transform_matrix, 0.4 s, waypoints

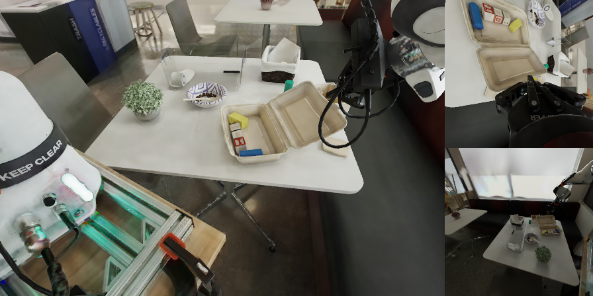R 528 -379 142, 31 56 -77, 75 35 56, 1. Camera -40 -398 442, 60 38 -70, 51 -86 -2
matrix: -0.582 0.750 0.314 0.528 0.751 0.348 0.561 -0.379 0.312 0.562 -0.766 0.142; gripper: 0.001

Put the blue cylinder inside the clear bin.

matrix: -0.589 0.737 0.331 0.552 0.723 0.298 0.624 -0.403 0.361 0.606 -0.708 0.152; gripper: 0.000
